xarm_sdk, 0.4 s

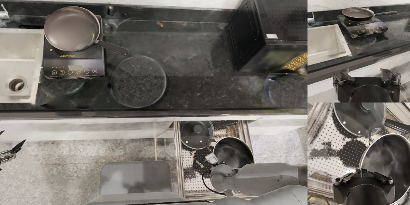R 158 -415 -178, 14 -31 -94, 46 -82 34, 2. L 290 443 92, 73 -32 -61, -38 -93 3, 88. Camera 152 2 846, 33 -10 -94, -4 -100 9
right.set_servo_cartesian([158.2, -414.5, -177.7, 160.3, 1.7, 28.8])
right.set_gripper_position(22)
left.set_servo_cartesian([289.7, 442.7, 92.4, 177.0, -52.6, -19.8])
left.set_gripper_position(850)

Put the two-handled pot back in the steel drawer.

right.set_servo_cartesian([145.8, -405.3, -203.1, 161.0, 1.8, 28.5])
right.set_gripper_position(0)
